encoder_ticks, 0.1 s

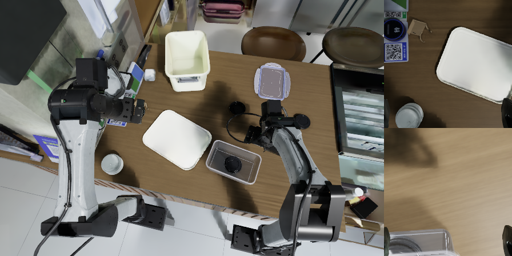R joints 10 97 71 -54 6 22, 339 -187 98, 19 -7 -98, -22 -97 3, 98. L joints 13 76 99 -84 5 11, 273 277 320, 49 1 -87, 1 -100 -1, 98. Camera -11 -10 873, 42 13 -90, 22 -98 -4
2165,3147,2857,1432,2117,2302,98,2195,2917,3173,1094,2110,2171,98

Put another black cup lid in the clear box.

2113,3186,2915,1431,2092,2229,98,2195,2917,3173,1094,2110,2171,98
